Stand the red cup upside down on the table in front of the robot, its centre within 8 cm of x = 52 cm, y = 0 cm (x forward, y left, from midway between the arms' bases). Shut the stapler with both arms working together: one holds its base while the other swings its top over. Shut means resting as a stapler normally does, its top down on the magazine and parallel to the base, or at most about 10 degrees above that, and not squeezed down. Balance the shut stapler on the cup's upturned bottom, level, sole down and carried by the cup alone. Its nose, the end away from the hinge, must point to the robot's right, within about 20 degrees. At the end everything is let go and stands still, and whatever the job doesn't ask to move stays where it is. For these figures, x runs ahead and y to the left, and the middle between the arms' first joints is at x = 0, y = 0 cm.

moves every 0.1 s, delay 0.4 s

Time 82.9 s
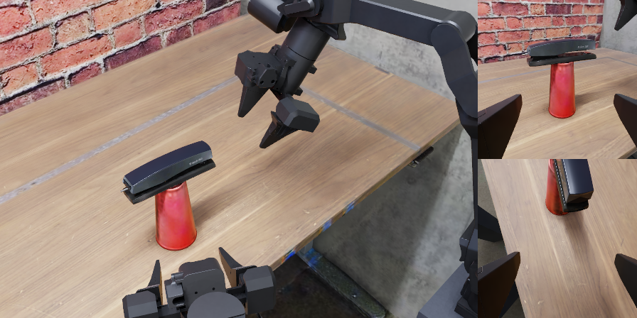C539 R505629424453587484461497592083 L482639368477509597597500524082

hold
hold
hold
hold
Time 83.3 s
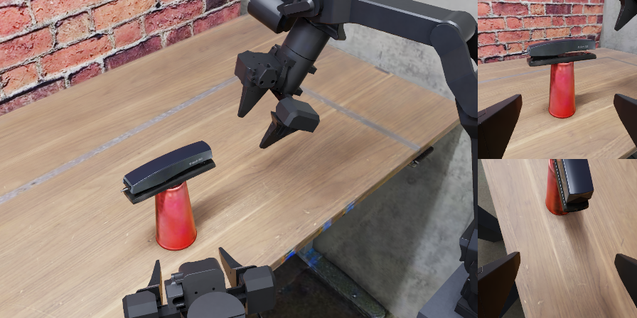C539 R505629424453587484461497592083 L482639368477509597597500524082

done
